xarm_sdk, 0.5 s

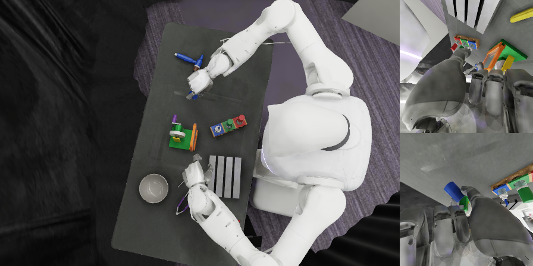R 484 -203 100, 25 14 -96, -87 -40 -29, 26, tips -50 -72 198, -49 -107 196, -28 -72 101, -7 -73 95, 13 -82 86. L 391 115 165, -24 -47 -85, 88 -47 1, 35, tips -49 68 196, -48 113 196, -26 75 101, -7 77 96, 12 80 85. Camera 393 244 1402, 3 -20 -98, -99 -14 0
right.set_servo_cartesian([483.8, -202.9, 99.7, -163.2, 1.0, -64.7])
right.set_gripper_position(230)
right.move_thumb(-49.5, -72.0, 197.7)
right.move_index(-48.8, -107.1, 196.0)
right.move_middle(-27.9, -72.0, 101.2)
right.move_ring(-7.2, -72.9, 95.0)
right.move_little(13.4, -81.5, 86.3)
left.set_servo_cartesian([391.4, 115.1, 164.8, 179.4, 31.8, 61.4])
left.set_gripper_position(316)
left.move_thumb(-49.3, 68.1, 196.1)
left.move_index(-47.7, 112.7, 196.1)
left.move_middle(-25.8, 75.1, 101.0)
left.move_ring(-6.8, 77.5, 96.2)
left.move_little(12.5, 80.1, 85.5)

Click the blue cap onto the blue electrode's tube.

right.set_servo_cartesian([402.2, -123.9, 137.4, -167.1, 31.5, -86.2])
right.set_gripper_position(107)
right.move_middle(-28.0, -72.0, 101.2)
left.set_servo_cartesian([402.1, 140.5, 170.8, 179.2, 31.7, 61.3])
left.set_gripper_position(343)
left.move_thumb(-49.1, 68.5, 196.0)
left.move_index(-47.5, 112.2, 195.9)
left.move_middle(-25.8, 75.1, 101.1)
